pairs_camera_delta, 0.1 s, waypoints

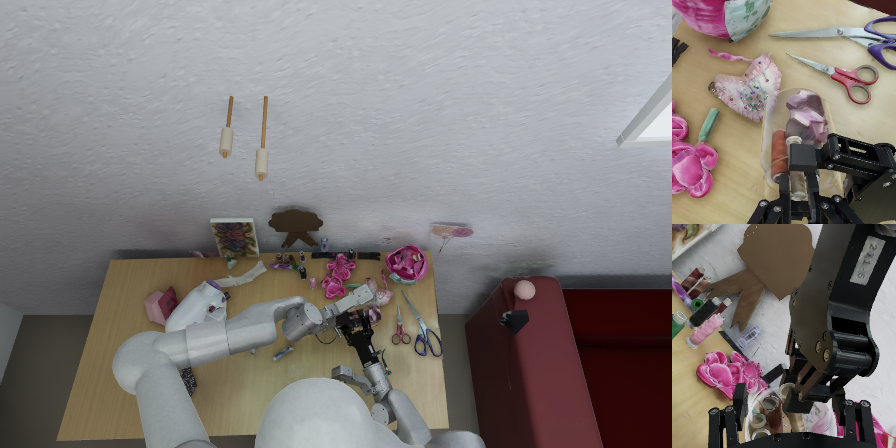R 49 276 1211, -37 -85 38, 60 -53 -60, 66. L 44 268 1201, 49 14 86, 49 77 -40, 13. Camera 1314, -1 -48 -88

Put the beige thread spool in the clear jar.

R: position x=+0 y=+0 z=+0 grip=-21 | L: position x=+6 y=+4 z=+8 rotation rx=-0.7 ry=+0.1 rz=+0.0 grip=-13
